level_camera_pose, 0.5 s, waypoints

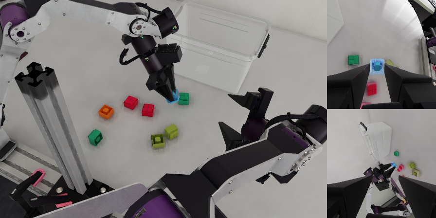R 138 532 442, -42 34 84, -24 85 -46, 67. L 20 642 594, 44 84 -31, -21 -23 -95, 31. Camera 735, 0 76 64, 100 0 0
R535633361458534584476585454067 L505661398544584469479477405031

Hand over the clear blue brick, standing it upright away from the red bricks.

R535633361458534584475585454068 L515648388580538454472456415000
